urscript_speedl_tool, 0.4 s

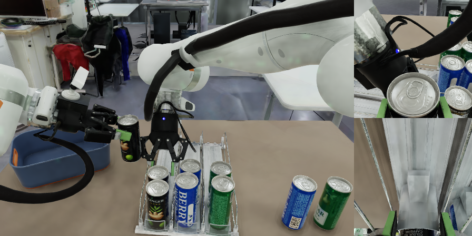R -35 489 561, -4 87 -49, 100 0 -7, 47. L -120 356 563, 93 34 13, 14 -1 -99, 53. Camera 558, 1 49 87, 100 -1 0

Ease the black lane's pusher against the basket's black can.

speedl(in_tool([0.097, -0.001, -0.050, 0.00, 0.04, 0.00]), a=5) # right
rq_move(232) # right
speedl(in_tool([0.038, 0.031, 0.128, 0.07, 0.00, -0.01]), a=5) # left
rq_move(215) # left
